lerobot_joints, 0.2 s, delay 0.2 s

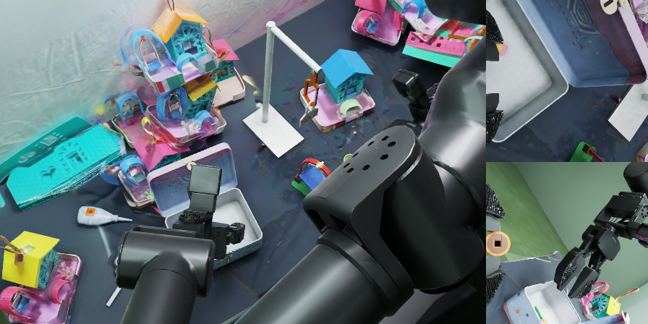R joints 35 -32 19 -118 -26 13 50, 138 19 172, 11 98 -17, 80 -18 -58, 23. L joints -41 85 -84 -126 54 26 -5, 276 242 110, 25 -44 -86, -81 -58 6, 33. Camera -22 469 1084, 33 -33 -89, -70 -71 0
{"right_j1.pos": 34.8, "right_j2.pos": -31.8, "right_j3.pos": 19.3, "right_j4.pos": -117.8, "right_j5.pos": -25.8, "right_j6.pos": 12.5, "right_j7.pos": 50.0, "right_grip.pos": 28, "left_j1.pos": -41.2, "left_j2.pos": 84.9, "left_j3.pos": -83.7, "left_j4.pos": -125.5, "left_j5.pos": 53.7, "left_j6.pos": 25.9, "left_j7.pos": -5.0, "left_grip.pos": 40}

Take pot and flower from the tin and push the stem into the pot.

{"right_j1.pos": 34.6, "right_j2.pos": -34.1, "right_j3.pos": 20.4, "right_j4.pos": -121.3, "right_j5.pos": -18.4, "right_j6.pos": 10.4, "right_j7.pos": 47.4, "right_grip.pos": 15, "left_j1.pos": -41.4, "left_j2.pos": 77.9, "left_j3.pos": -77.2, "left_j4.pos": -124.5, "left_j5.pos": 60.4, "left_j6.pos": 42.8, "left_j7.pos": 2.5, "left_grip.pos": 41}
